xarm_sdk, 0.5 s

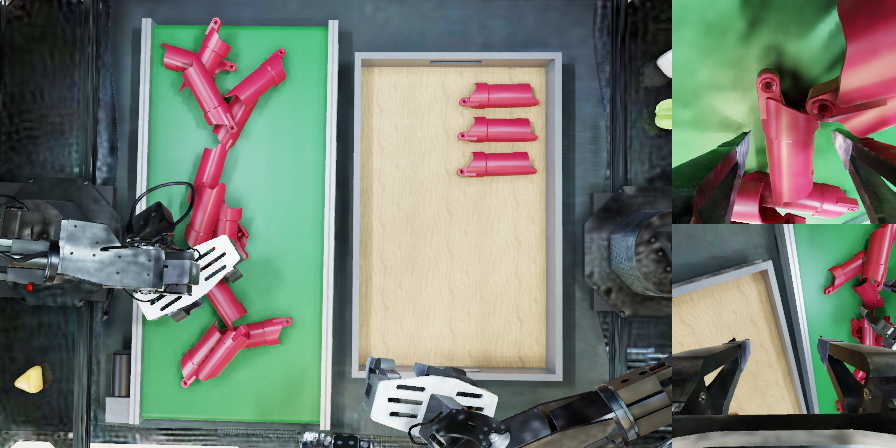R -149 -61 202, 12 37 -92, 20 90 39, 60. L -67 204 55, -15 -10 -98, 58 -81 -1, 57. Camera 10 -1 885, 3 3 -100, 2 -100 -3
right.set_servo_cartesian([-149.2, -61.0, 202.3, 157.1, 2.1, 166.6])
right.set_gripper_position(783)
left.set_servo_cartesian([-66.7, 204.5, 55.0, -179.5, 10.6, 35.7])
left.set_gripper_position(743)

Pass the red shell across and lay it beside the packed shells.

right.set_servo_cartesian([-144.0, -56.0, 206.0, 157.2, 2.9, 167.7])
right.set_gripper_position(774)
left.set_servo_cartesian([-65.9, 204.6, 48.9, -179.7, 10.4, 35.8])
left.set_gripper_position(735)
